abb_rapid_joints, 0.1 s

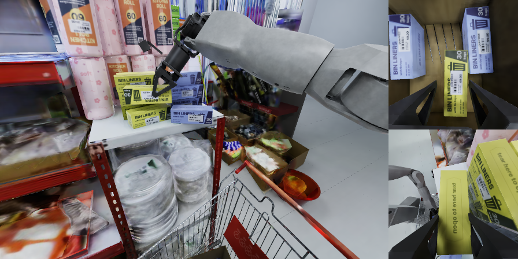R joints -110 -13 87 60 -51 -40 78, 640 180 109, -13 61 -78, 98 20 -1, 47. L joints 34 36 -89 -82 26 29 15, 402 36 -731, 10 -41 -91, -97 -23 -1, 68. Torso joints -363. Base. Camera 148 61 223, 89 0 -45, -1 -100 0
T_ROB_R: MoveAbsJ [-109.9,-12.8,87.1,60.2,-50.8,-39.8,78.2], vmax, fine, tool0;
T_ROB_R: g_MoveTo 47.4;
T_ROB_L: MoveAbsJ [34.2,36.2,-89.0,-81.8,26.2,28.5,15.1], vmax, fine, tool0;
T_ROB_L: g_MoveTo 67.5;
Set_torso [-363.0];
Set_base [0.0,0.0,0.0];

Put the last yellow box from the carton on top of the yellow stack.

T_ROB_R: MoveAbsJ [-109.7,-11.1,88.2,57.7,-49.7,-38.7,78.3], vmax, fine, tool0;
T_ROB_R: g_MoveTo 29.7;
T_ROB_L: MoveAbsJ [33.7,35.1,-89.4,-79.2,25.9,26.9,15.1], vmax, fine, tool0;
T_ROB_L: g_MoveTo 66.4;
